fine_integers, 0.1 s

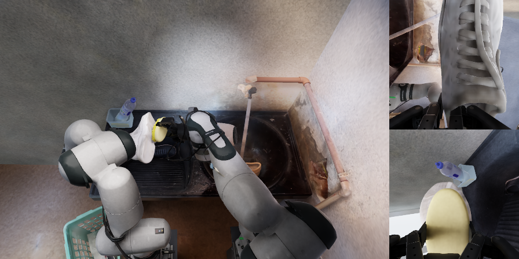R 430 166 253, 39 83 -40, -20 -35 -92, 65. L 348 252 213, -19 -95 23, 14 21 97, 14. Camera -132 36 1102, 55 -2 -84, -5 -100 -1
43034,16575,25303,-19374,4673,-2596,6520,34832,25176,21254,13367,-667,-2454,1373

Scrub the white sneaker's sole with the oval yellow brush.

48407,17453,24507,-19544,4016,-1952,2486,34860,25283,21452,13299,-657,-2432,0
